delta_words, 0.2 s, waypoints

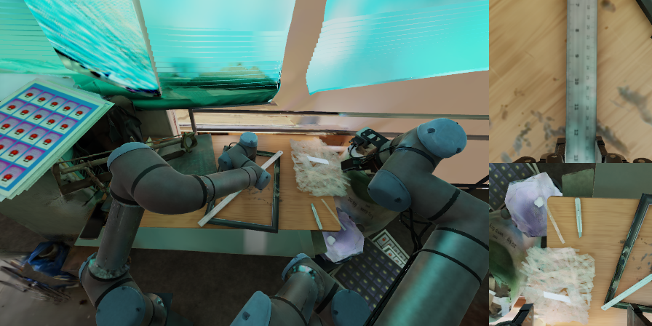R 382 540 445, 1 88 47, -100 1 -1, 87. L 32 928 668, 0 100 0, -74 0 67, 30. Camera 959, 2 76 65, 100 -2 0

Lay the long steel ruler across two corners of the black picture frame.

R right 0 L down 2 tipaway 0 close 10
